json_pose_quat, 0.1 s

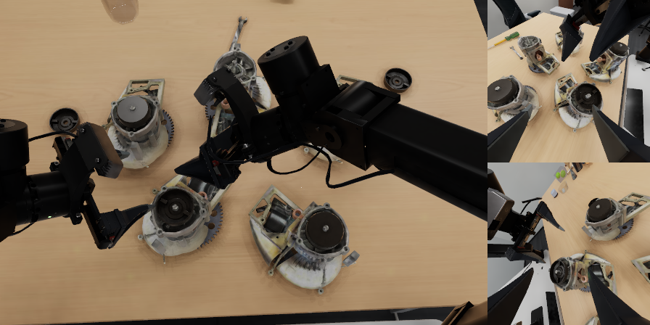R 259 54 185, -3 85 -52, 72 -34 -60, 78. L 238 148 160, 38 -74 -56, -88 -47 1, 87. Camera 10 6 709, 42 -3 -91, -4 -100 1
{"right": {"position": [0.259, 0.054, 0.185], "rotation": [0.455, -0.800, -0.348, -0.179], "gripper": 0.078}, "left": {"position": [0.238, 0.148, 0.160], "rotation": [0.247, 0.758, -0.453, 0.399], "gripper": 0.087}}

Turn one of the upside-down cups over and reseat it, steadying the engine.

{"right": {"position": [0.286, 0.062, 0.197], "rotation": [0.535, -0.827, -0.150, -0.088]}, "left": {"position": [0.293, 0.174, 0.174], "rotation": [0.211, 0.795, -0.433, 0.368], "gripper": 0.088}}
